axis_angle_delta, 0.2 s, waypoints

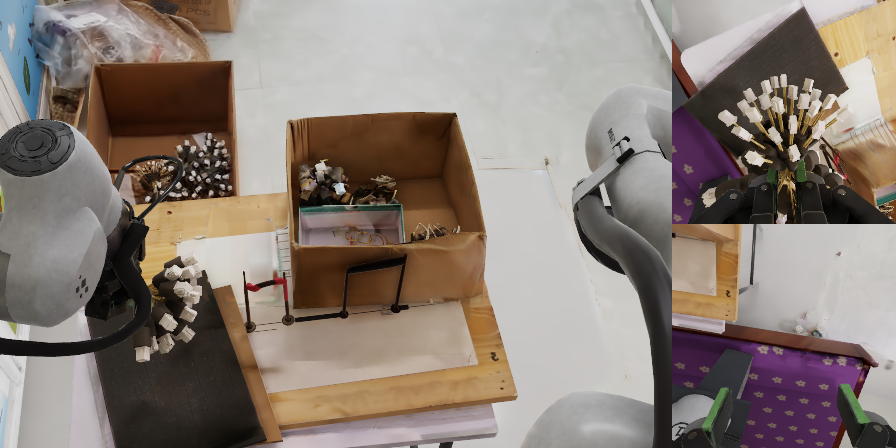R 360 -440 292, 1 3 -100, 30 -95 -2, 85. L 341 200 252, 16 -2 -99, 96 -24 16, 12. Camera -183 -49 1120, 58 -1 -81, -1 -100 0

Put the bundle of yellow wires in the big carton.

right position: 0.0 0.0 0.0; gripper: 8.5
left position: 2.7 -3.8 1.1; rotation: -0.65 0.43 0.63 1.7; gripper: 0.0
